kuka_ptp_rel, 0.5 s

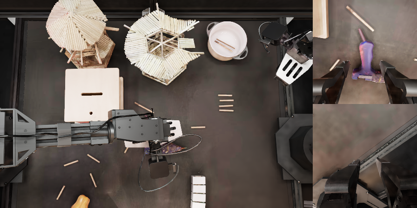R joints -64 -17 42 -1 65 -23, 215 -370 106, -2 -2 -100, 76 -65 -1, 25. L joints 4 30 -7 3 69 83, 49 2 45, 1 2 -100, 19 -98 -1, 58. Camera -2 -3 871, 16 -1 -99, -1 -100 1

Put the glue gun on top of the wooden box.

R: GRIP(26.1)
L: PTP_REL {A1 -0.27, A2 0.86, A3 0.33, A4 0.52, A5 -0.60, A6 -0.47}
